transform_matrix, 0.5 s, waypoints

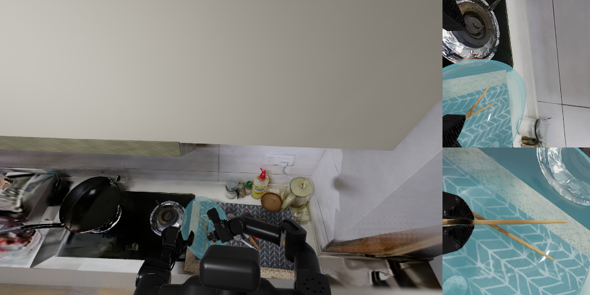R 387 79 53, 19 32 -93, 57 -81 -17, 6. L 376 231 182, 81 -11 -57, -16 -99 -3, 105. Camera -79 31 1390, 65 1 -76, 3 -100 2
right matrix: 0.802 0.568 0.186 0.387 0.496 -0.806 0.324 0.079 0.334 -0.167 -0.928 0.053; gripper: 0.006
left matrix: 0.562 -0.155 0.813 0.376 -0.114 -0.987 -0.110 0.231 0.820 -0.031 -0.572 0.182; gripper: 0.105

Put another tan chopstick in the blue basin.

right matrix: 0.804 0.564 0.187 0.387 0.492 -0.808 0.324 0.078 0.334 -0.168 -0.927 0.050; gripper: 0.019
